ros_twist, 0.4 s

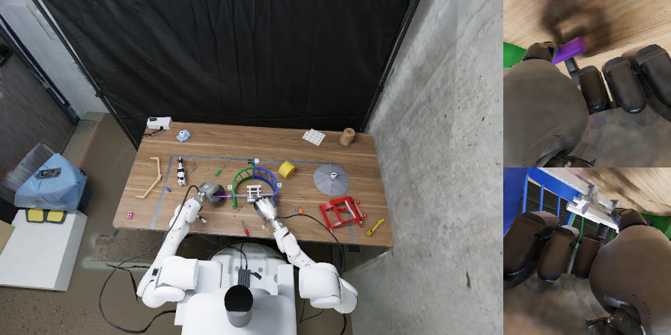R 467 -7 50, 66 24 -71, -72 -8 -69, 11, tips -67 -153 227, -66 -171 228, -31 -138 134, -12 -143 127, 7 -146 125. L 492 167 25, 4 -37 -93, 99 10 1, 14, tips -49 158 217, -49 182 219, -18 147 127, 0 153 117, 17 159 112. Camera -125 -11 1378, 51 2 -86, 5 -100 1

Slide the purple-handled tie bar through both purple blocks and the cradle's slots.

right_twist: {linear: {x: 0.000, y: -0.003, z: 0.000}, angular: {x: 0.00, y: 0.00, z: 0.00}}
right_gripper: {position: 0.000}
right_thumb: {thumb_x: 0.000, thumb_y: 0.000, thumb_z: 0.000}
right_index: {index_x: 0.000, index_y: 0.000, index_z: 0.000}
right_middle: {middle_x: 0.000, middle_y: 0.000, middle_z: 0.000}
right_ring: {ring_x: 0.000, ring_y: 0.000, ring_z: 0.000}
right_little: {little_x: 0.000, little_y: 0.000, little_z: 0.000}
left_twist: {linear: {x: 0.004, y: -0.027, z: 0.000}, angular: {x: 0.00, y: 0.00, z: 0.00}}
left_gripper: {position: 0.000}
left_thumb: {thumb_x: 0.000, thumb_y: 0.000, thumb_z: 0.000}
left_index: {index_x: 0.000, index_y: 0.000, index_z: 0.000}
left_middle: {middle_x: 0.000, middle_y: 0.000, middle_z: 0.000}
left_ring: {ring_x: 0.000, ring_y: 0.000, ring_z: 0.000}
left_little: {little_x: 0.000, little_y: 0.000, little_z: 0.000}
